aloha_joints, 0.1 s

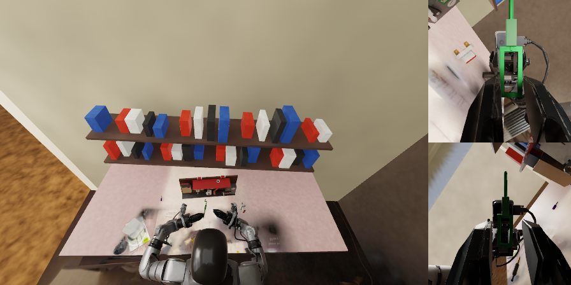R joints -22 -23 7 -1 81 45 41, 273 -4 133, 30 91 30, 59 8 -81, 25. L joints -13 52 -4 -11 -94 44 -38, 252 64 122, 33 -93 15, -58 -8 81, 19. Camera -69 12 1021, 70 1 -72, 4 -100 3
[-0.220, 0.906, -0.070, -0.186, -1.633, 0.761, -0.671, 0.24, -0.390, -0.399, 0.116, -0.021, 1.419, 0.786, 0.709, 0.31]

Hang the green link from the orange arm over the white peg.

[-0.215, 0.906, -0.071, -0.193, -1.637, 0.761, -0.673, 0.09, -0.390, -0.399, 0.116, -0.021, 1.419, 0.786, 0.709, 0.33]
